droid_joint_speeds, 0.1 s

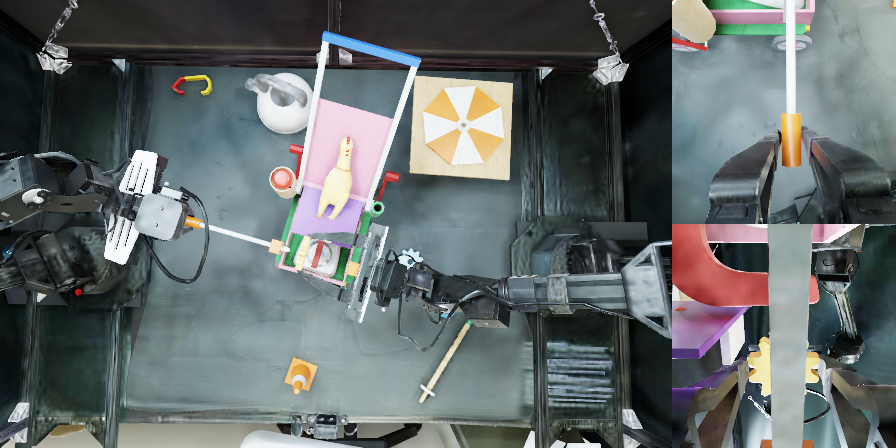R joints 8 5 41 32 -51 -21, 14 35 211, 27 96 -2, -96 27 0, 50. L joints 30 -35 36 -21 68 48, 65 226 221, -12 -48 -87, -97 24 0, 14. Camera 11 3 855, 8 -1 -100, 1 -100 2

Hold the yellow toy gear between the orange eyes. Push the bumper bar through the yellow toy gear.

[0.00, 0.00, 0.00, 0.00, 0.00, 0.00, 0.40, -0.11, 0.08, -0.06, 0.04, -0.06, -0.11, 1.00]
